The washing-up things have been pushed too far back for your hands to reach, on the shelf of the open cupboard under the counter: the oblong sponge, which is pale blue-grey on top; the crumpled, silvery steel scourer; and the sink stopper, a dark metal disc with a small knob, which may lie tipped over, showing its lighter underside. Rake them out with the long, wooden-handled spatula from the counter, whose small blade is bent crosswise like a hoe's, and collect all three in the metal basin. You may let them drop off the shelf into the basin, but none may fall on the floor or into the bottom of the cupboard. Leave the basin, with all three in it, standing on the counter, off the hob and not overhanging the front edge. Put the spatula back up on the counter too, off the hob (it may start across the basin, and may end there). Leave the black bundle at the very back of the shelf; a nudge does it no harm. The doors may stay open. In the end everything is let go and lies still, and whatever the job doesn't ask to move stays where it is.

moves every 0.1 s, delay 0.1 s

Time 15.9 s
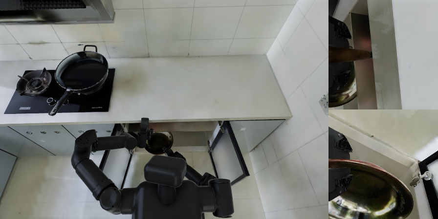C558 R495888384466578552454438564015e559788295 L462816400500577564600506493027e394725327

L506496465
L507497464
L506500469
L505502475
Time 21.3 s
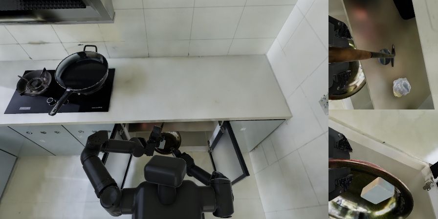C558 R511888384469579553458438566015e573786296 L484823394515572568596506472027e403732332

Re503498505 L498484477495500500490
Re503498505 L498484478496500501490
L499484478496500501490
L500487484497500501490
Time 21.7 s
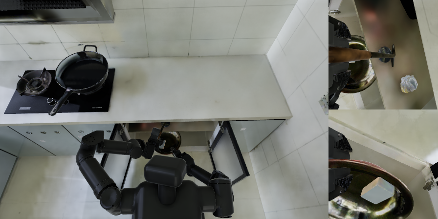C558 R511888384469579554457438566015e574785297 L483818384514577562596505471027e399728330

L500490489498500500490
L500494496
L500497499
L501498501
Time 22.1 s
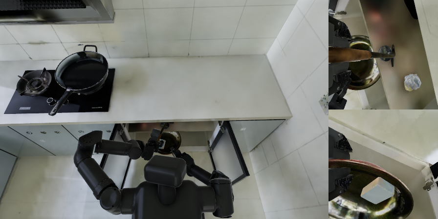C558 R511888384469579553457438566015e574785297 L483815379514579560596505471027e397726329

L501498501
L501498501
L501498501
L501498501
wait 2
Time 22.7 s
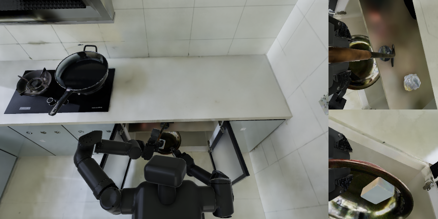C558 R511888384469579553458438566015e574785297 L483815380514579560596505471027e397726329

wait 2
R495500500 L500499493499500501490
R491500500 L499497486
R482500499500499500490 L499497479498501501490
R478501499500497500490 L497498477
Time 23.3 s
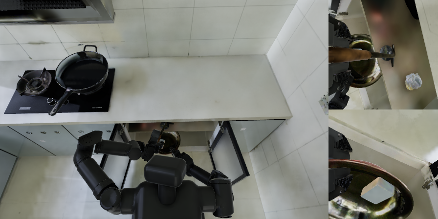C558 R508888384469578554458438566015e572785297 L483813376513579560596506471027e397725329

R482501499 L496500475
R488501500 L496502474
R495501500 L496503474
R498501499 L496503474
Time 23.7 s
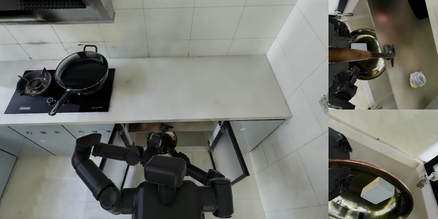C558 R502888384467578553456438565015e568786299 L482812367513580559595506471027e394726327

L496502474
Re502498506 L496502474
Re502497506 L500495484
L505488494499501500490
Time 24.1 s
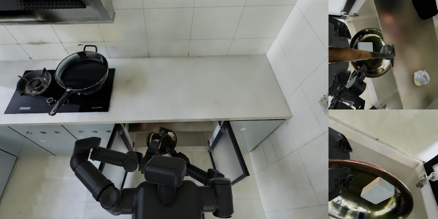C558 R502888384468578553456438565015e568785299 L480812358513580559595506471027e393728325

R504499500 L514483510502506502490
R509500500 L522481521505510505490
R521500500500503500490 L526485530508513508490
R529500500500504500490 L527490534510514511490
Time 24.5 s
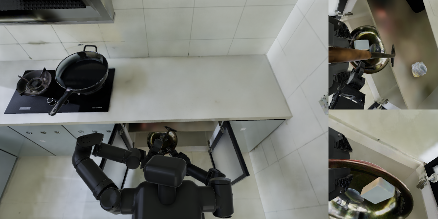C558 R505888384468578553456438565015e571785299 L487806360516579560591512461027e397724329

R536501499499504500490 L527493534510515512490
R539500500499505500490 L527492535511515511490
R541500500500505501490 L525492539511515510490
R540500499500505501490 L524494540511514510490e534480516
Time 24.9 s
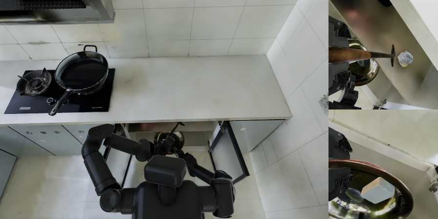C558 R519888384471579554460438568015e579784296 L499803372519572566577531445027e411718339

R536500499500504500490 L520503544512510508490e531491513
R531500500500504500490 L518512545513508505490
R520500499 L512527545512504501490
R515500499 L510537543511501497490
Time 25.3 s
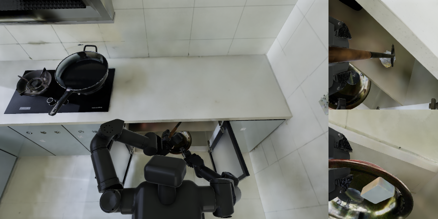C558 R533888383474579556463438569015e586782293 L509804388524562575566546441027e423716343

R506500499 L508543544511499496490
R502500500 L509546544511499495490
L509544541508498494490e517556491
L508544536505497493490e516556486
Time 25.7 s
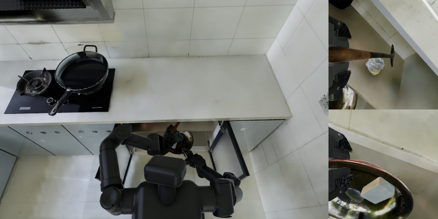C558 R535888383474579556463438569015e588781293 L515819406529547583569550448027e431732343

L505537525498495489490
L503531514492494486490
L499523509489494486490
L497519507489494486490
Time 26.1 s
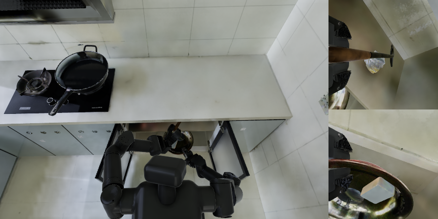C558 R535888383474579556464438570015e588781293 L519834414533548581580532449027e434749338

L494518507489494487490e494518489
L492520508489494487490
L491511503490495491490
L490501498491496495490
